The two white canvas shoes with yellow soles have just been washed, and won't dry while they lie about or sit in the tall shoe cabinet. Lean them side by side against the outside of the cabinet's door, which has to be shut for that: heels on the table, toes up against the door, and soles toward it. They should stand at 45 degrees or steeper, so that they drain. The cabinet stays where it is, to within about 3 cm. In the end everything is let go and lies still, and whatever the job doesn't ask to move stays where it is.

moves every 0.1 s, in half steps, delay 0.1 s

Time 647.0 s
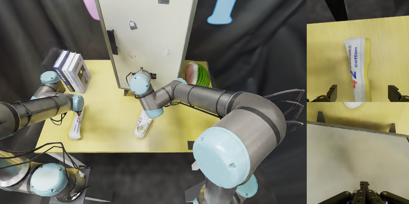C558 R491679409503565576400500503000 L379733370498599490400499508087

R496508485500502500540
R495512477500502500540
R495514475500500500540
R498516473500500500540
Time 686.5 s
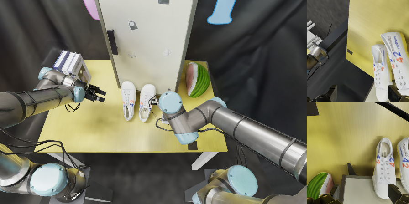C558 R518688365502585552400497508087 L439696378588545487484554583087

hold
hold
hold
hold
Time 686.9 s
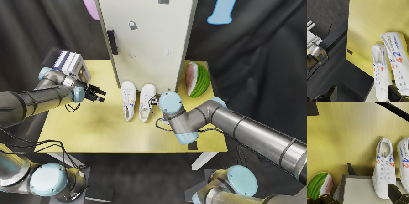C558 R518688365502585552400497508087 L439696378588545487484554583087

hold
hold
hold
hold
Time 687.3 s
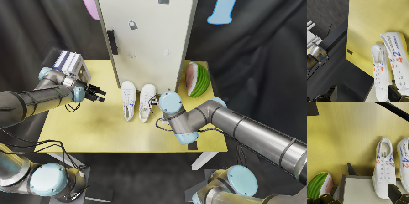C558 R518688365502585552400497508087 L439696379589545487484554583087

done
